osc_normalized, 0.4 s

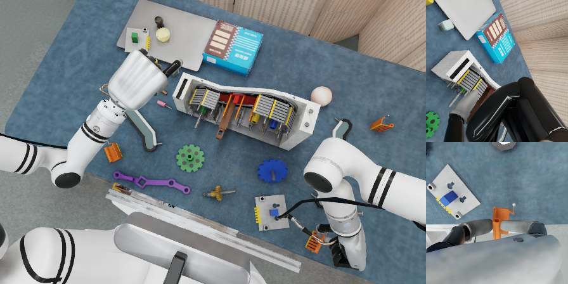R 156 -301 81, -11 32 -94, -23 -93 -29, 9, tips 4 101 114, -7 114 142, -14 81 85, -30 80 74, -46 82 66. L 376 177 254, 64 -38 -67, 49 -47 74, 55, tips 10 87 133, 27 135 147, 22 86 74, 40 82 70, 57 84 62. Camera 138 -5 751, 24 8 -97, 33 -94 1

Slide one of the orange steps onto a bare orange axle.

[0.162, 0.177, 0.187, 0.191, -0.010, -0.035, 1.00, 0.000, 0.000, 0.000, 0.000, 0.000, 0.000, 0.000, 0.000, 0.000, 0.000, 0.000, 0.000, 0.000, 0.000, 0.000, -0.044, -0.198, 0.066, 0.133, -0.130, -0.105, -0.16, 0.000, 0.000, 0.000, 0.000, 0.000, 0.000, 0.000, 0.000, 0.000, 0.000, 0.000, 0.000, 0.000, 0.000, 0.000]
